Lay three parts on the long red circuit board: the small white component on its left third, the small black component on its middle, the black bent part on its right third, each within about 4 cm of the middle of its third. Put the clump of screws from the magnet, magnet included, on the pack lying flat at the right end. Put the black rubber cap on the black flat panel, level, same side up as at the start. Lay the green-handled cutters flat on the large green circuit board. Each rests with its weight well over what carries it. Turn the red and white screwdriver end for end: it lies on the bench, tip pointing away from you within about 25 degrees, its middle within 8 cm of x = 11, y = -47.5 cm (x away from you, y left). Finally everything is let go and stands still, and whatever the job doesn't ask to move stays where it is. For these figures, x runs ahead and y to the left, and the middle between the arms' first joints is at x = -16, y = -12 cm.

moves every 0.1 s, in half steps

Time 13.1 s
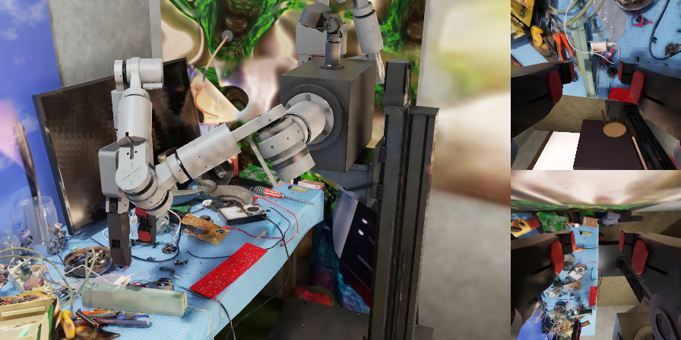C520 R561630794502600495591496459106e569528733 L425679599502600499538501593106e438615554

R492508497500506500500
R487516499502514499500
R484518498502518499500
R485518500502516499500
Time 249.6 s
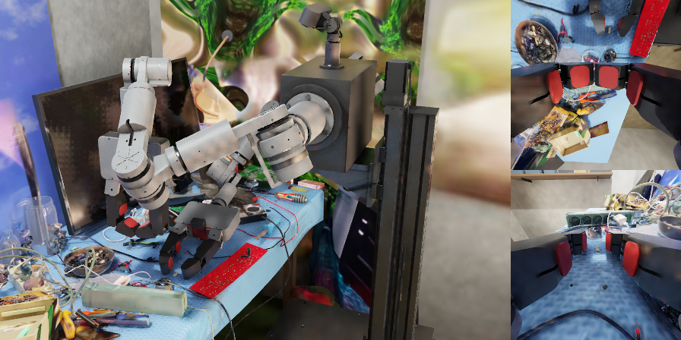C520 R444711629463524410407500538050e518631755 L427679609500600500592500461000e437608554

hold
R499500503500500500511
hold
hold
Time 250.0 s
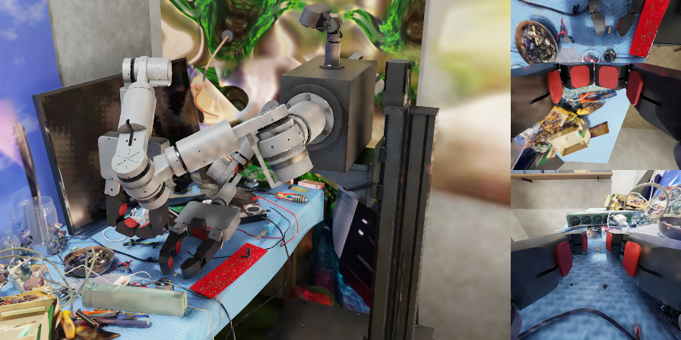C520 R444711630463524410407500538051e518631755 L427679609500600500592500461000e437608554

hold
R500502500500500500507
hold
hold
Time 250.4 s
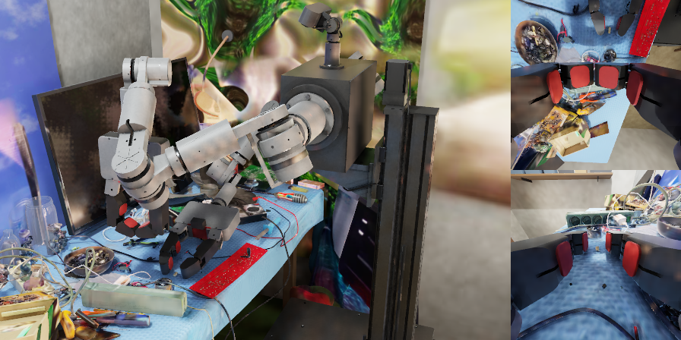C520 R444711630463524410407500538051e518631755 L427679609500600500592500461000e437608554

hold
hold
R500500500500500500460
R500502500500500500460
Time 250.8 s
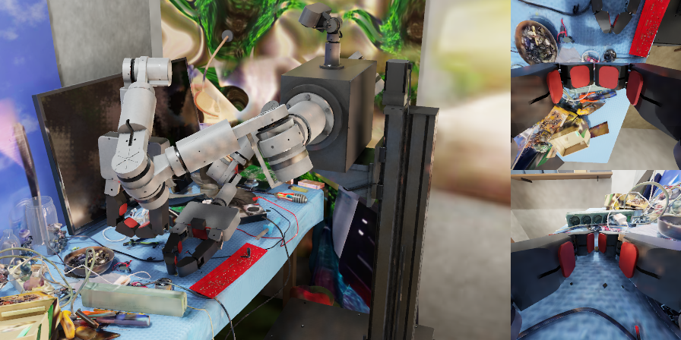C520 R444711630463524410407501538016e518631755 L427679609500600500592500461000e437608554

R500504500500500500496
R500502500
R500506500
R500506500
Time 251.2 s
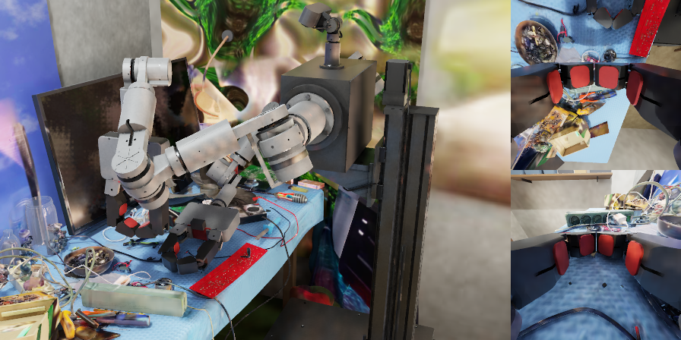C520 R444712630463524410407501538002e518632754 L427679609500600500592500461000e437608554

hold
R502502499
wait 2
R500500500
R500498500
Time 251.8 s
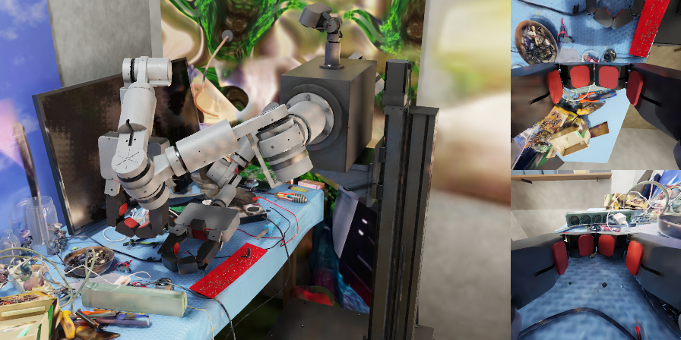C520 R444712630463524410408501538002e518632754 L427679609500600500592500461000e437608554

R500492500
R498488501
R499480503
R500474500
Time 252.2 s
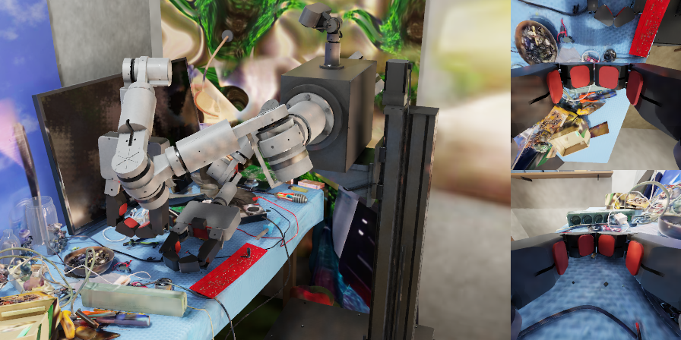C520 R445711630464525410407501538002e517630757 L427679609500600500592500461000e437608554

R498480501
R498478501e496488523
R500472500e495486526
R500476500
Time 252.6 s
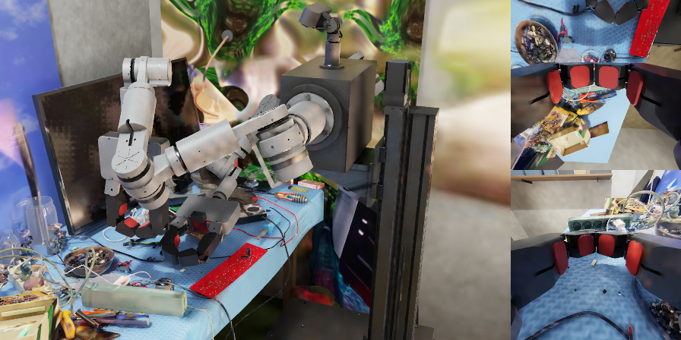C520 R445706630464525410407501538002e516627761 L427679609500600500592500461000e437608554

R498490501
hold
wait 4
R506500509500510500540
R511502515500518500540
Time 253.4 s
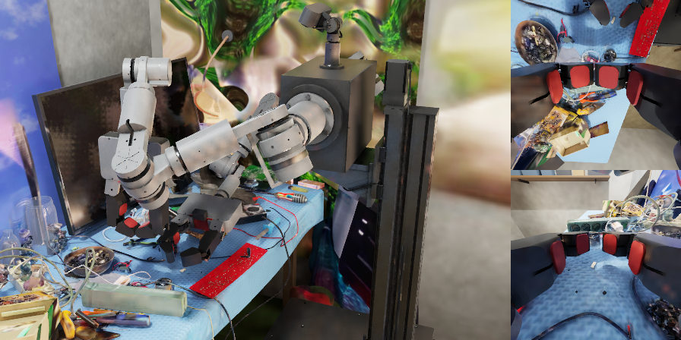C520 R445704631459524412409499542026e517627766 L427679609500600500592500461000e437608554

R508504519502518499540
R510510520502516499508
R505504511499510498516
R501506508499510498506
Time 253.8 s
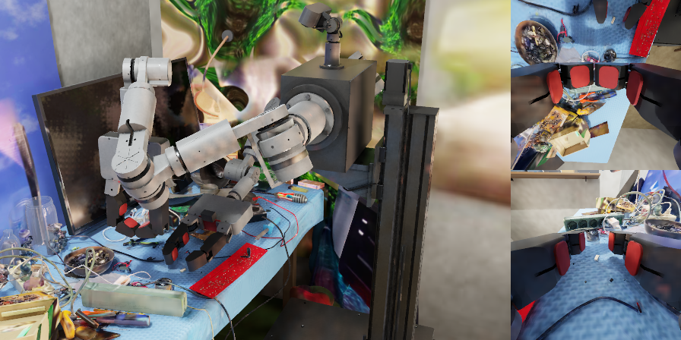C520 R447706634451525417414500551058e521634775 L427679609500600500592500461000e437608554

R506508509500512500500
R505510513502514499500e516522513
R506512510502512499521e510512504
R502506510499510498500
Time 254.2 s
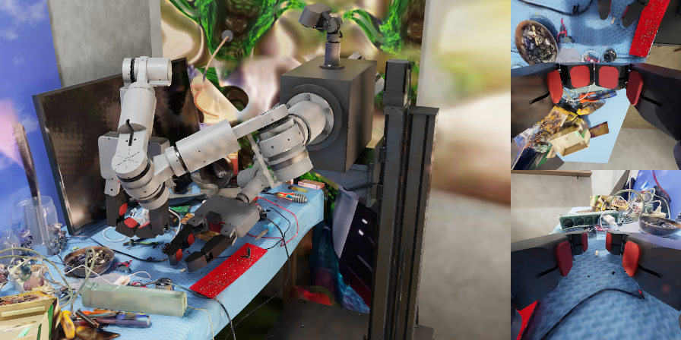C520 R448708635445526421418499557052e524638777 L427679609500600500592500461000e437608554

R502504506499506498505
R503506503500504500521
R503506501
R503508501500500500509e489486489
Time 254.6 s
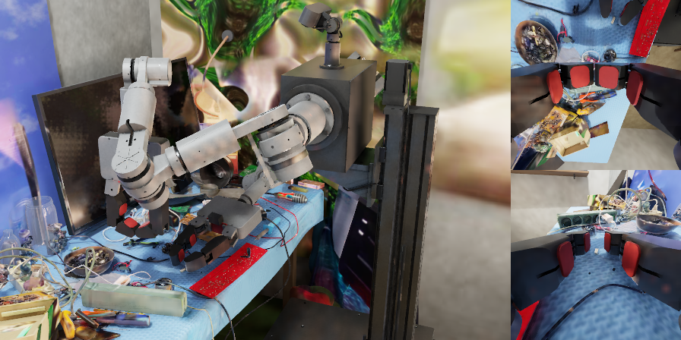C520 R449709636442526423420499560042e526641777 L427679609500600500592500461000e437608554

R501506502500500500516e485482489
R498504505
R501504502500500500514
R500502500500500500507
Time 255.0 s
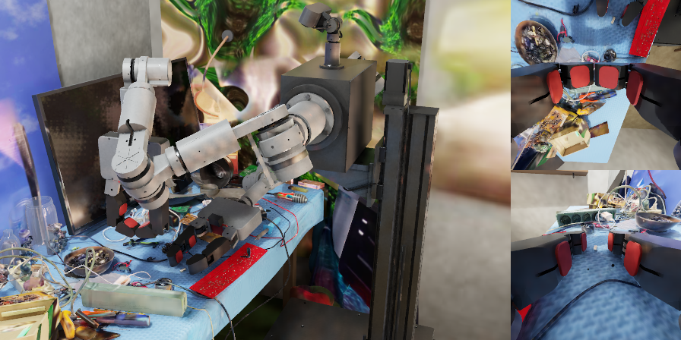C520 R449710638442526423420499560047e525639776 L427679609500600500592500461000e437608554

R500504500
R500504500500500500516
R500504500500500500505
R501504502
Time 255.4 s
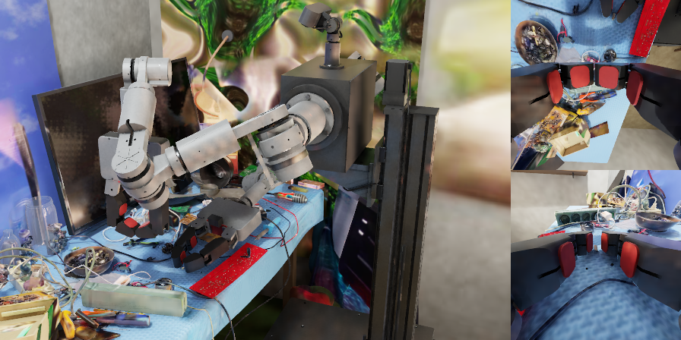C520 R448711638442526423420499560029e525639776 L427679609500600500592500461000e437608554

R501504502500500500519
R500504500
R502504499500500500508
R502504499500500500516
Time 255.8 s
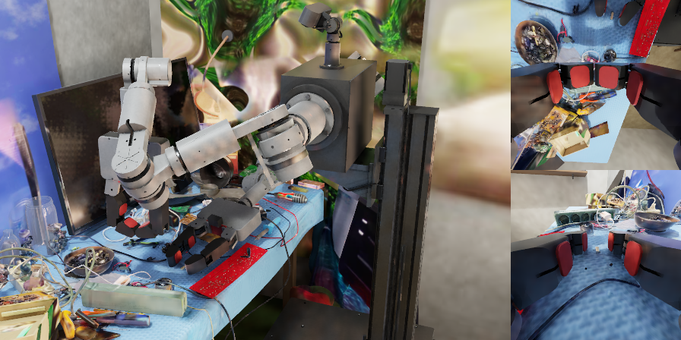C520 R448711638441526423420499560048e525640776 L427679609500600500592500461000e437608554

R500506500
R499506498500498500513
R502506499
R502504499500500500505
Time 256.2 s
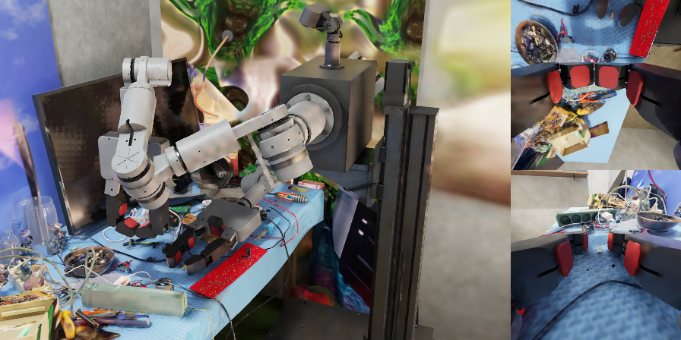C520 R448711637442525422420500560053e525640775 L427679609500600500592500461000e437608554

hold
hold
hold
hold
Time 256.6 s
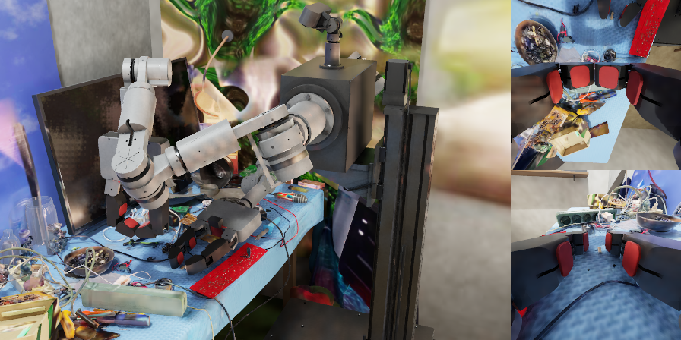C520 R449711637442525422420500560052e525640775 L427679609500600500592500461000e437608554

R500500500500500500507
hold
hold
R501502502500500500508
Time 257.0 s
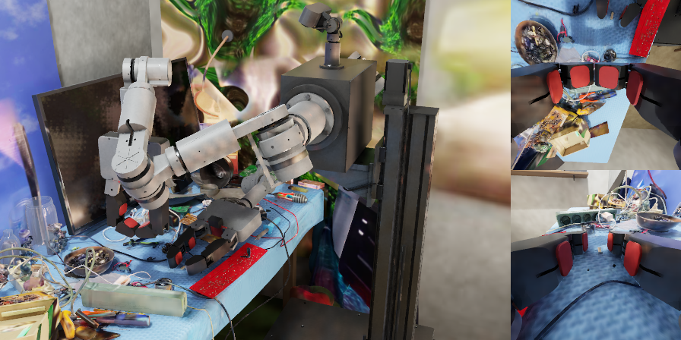C520 R449711637442525422420500560056e525640775 L427679609500600500592500461000e437608554

hold
R500500500501500502505
hold
hold
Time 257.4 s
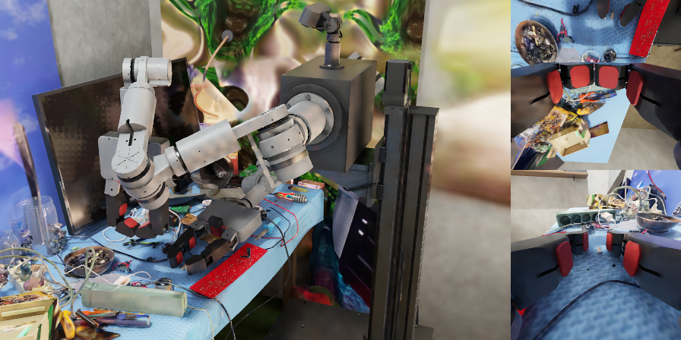C520 R448711637442524422420500560053e525640775 L427679609500600500592500461000e437608554

R502502499502500499509
hold
R500500500500498500509
hold
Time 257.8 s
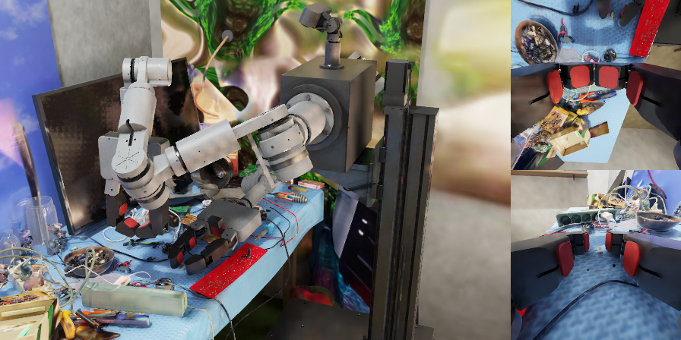C520 R448711637442525422420500560052e525640775 L427679609500600500592500461000e437608554

hold
hold
R500504500
R502506499
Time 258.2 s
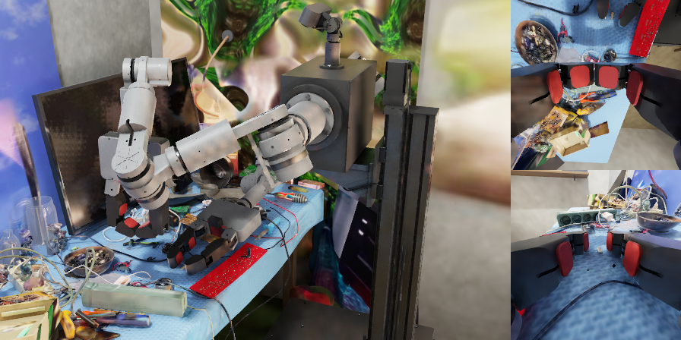C520 R448711637442525422420500559052e525640775 L427679609500600500592500461000e437608554

hold
R500502500500500500505
hold
R500502500500500500506
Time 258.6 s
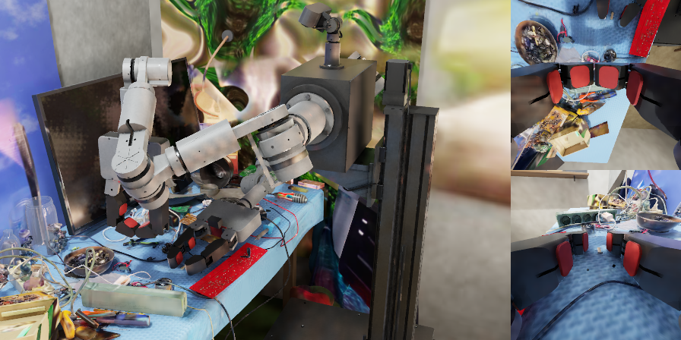C520 R448711637442524422420500559052e525640774 L427679609500600500592500461000e437608554

hold
hold
hold
R503502503
R504502505
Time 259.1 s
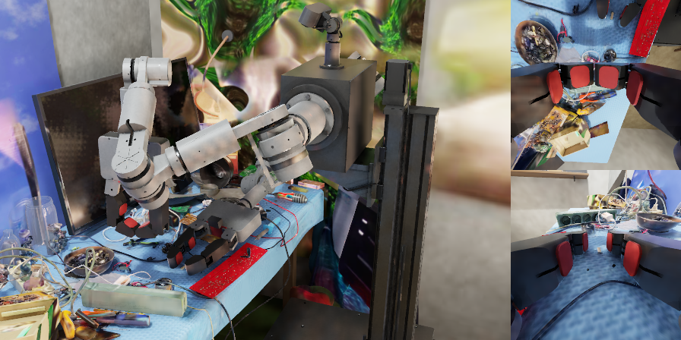C520 R449711637442524422420500560053e525640775 L427679609500600500592500461000e437608554

R502502506
R502502506
R503502503
R502502504
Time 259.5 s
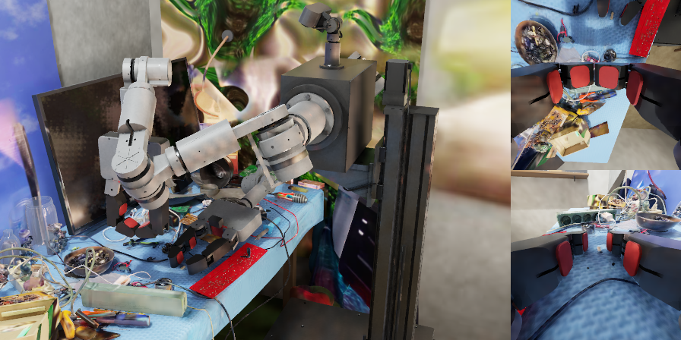C520 R449711637442524422420500559053e525640775 L427679609500600500592500461000e437608554

R502502504
R502502504
R502502506
R502502506
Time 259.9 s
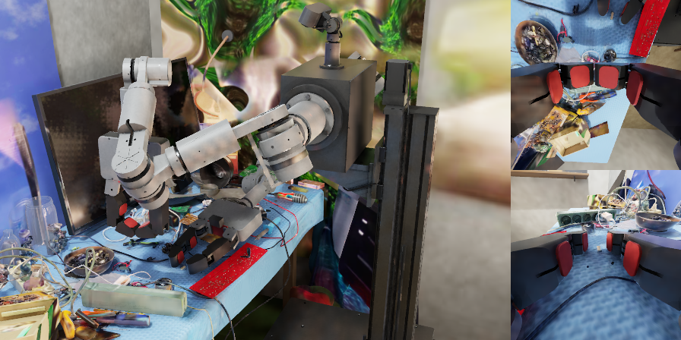C520 R449711638442524422420500559053e525640776 L427679609500600500592500461000e437608554

R502502506
R502502506
hold
hold
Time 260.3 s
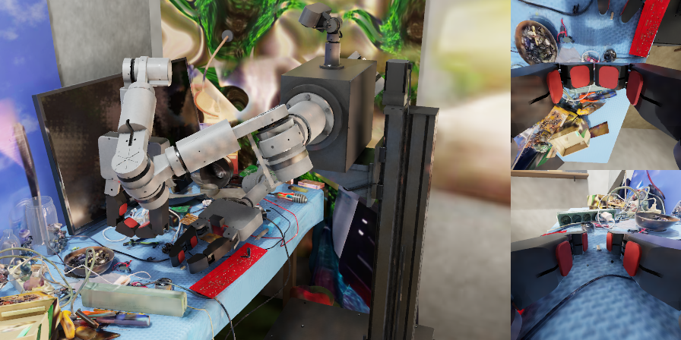C520 R450711639442524422420500559053e525640777 L427679609500600500592500461000e437608554

hold
hold
R500504500502500499460
R500504500502500499460
R500504500500500500496
